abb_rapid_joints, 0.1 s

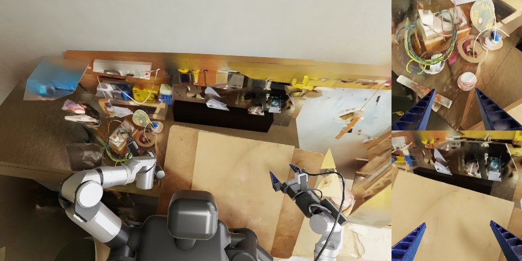R joints 42 -59 -71 -122 -126 52 -125, 337 -420 277, 89 36 -26, 38 -93 1, 103. L joints 12 155 32 -135 83 57 -38, 412 259 180, 62 34 -71, 58 -80 12, 67. Camera -88 -27 1229, 54 1 -84, 5 -100 2
T_ROB_R: MoveAbsJ [41.7,-59.2,-71.2,-121.8,-125.9,51.6,-125.2], vmax, fine, tool0;
T_ROB_R: g_MoveTo 103.4;
T_ROB_L: MoveAbsJ [12.2,155.1,32.4,-134.6,82.5,56.8,-38.3], vmax, fine, tool0;
T_ROB_L: g_MoveTo 66.8;

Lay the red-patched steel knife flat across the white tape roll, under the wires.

T_ROB_L: MoveAbsJ [17.7,162.3,36.2,-129.5,89.7,58.2,-44.4], vmax, fine, tool0;
T_ROB_L: g_MoveTo 61.1;
